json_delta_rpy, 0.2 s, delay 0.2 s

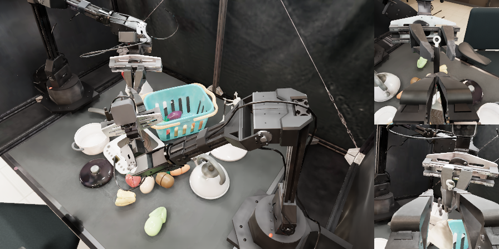R -34 3 296, 58 78 25, 77 -62 16, 34. L -9 13 272, -74 -52 -42, -57 82 0, 7. Camera -362 -452 730, 55 43 -72, 61 -79 0

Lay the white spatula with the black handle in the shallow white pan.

{"right": {"position": {"x": -2.5, "y": -2.7, "z": -0.6}, "rotation": {"roll": -0.7, "pitch": 0.6, "yaw": 0.0}, "grip": 0.49}, "left": {"grip": 0.00}}
